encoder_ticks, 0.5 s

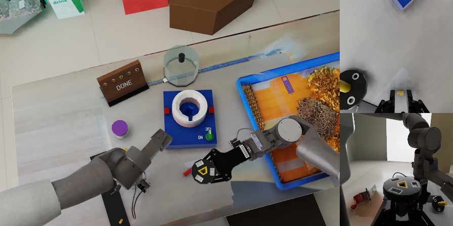R joints 18 62 -53 -93 58 -29 69, 271 -95 165, -15 99 1, 99 15 1, 20. L joints -85 26 112 -103 -127 59 43, 328 74 20, 0 0 -100, -83 -56 0, 21. Camera 160 26 985, 34 -11 -93, -31 -95 0
2258,2753,1450,988,2703,1716,2836,20,1085,2342,3324,878,608,2715,2535,21

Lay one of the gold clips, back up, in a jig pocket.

2258,2753,1450,988,2703,1716,2836,0,1093,2341,3328,885,616,2710,2535,20
